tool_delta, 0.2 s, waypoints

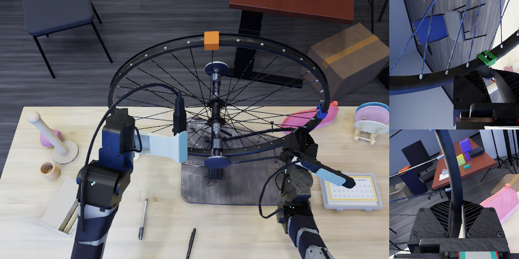R 302 846 454, 30 -7 95, 89 37 -25, 18. L -205 711 416, -17 52 84, -1 85 -53, 28. Camera 1117, -2 88 48, 100 3 0

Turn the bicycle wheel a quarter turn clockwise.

R487502495498495505496 L501502501499500500494
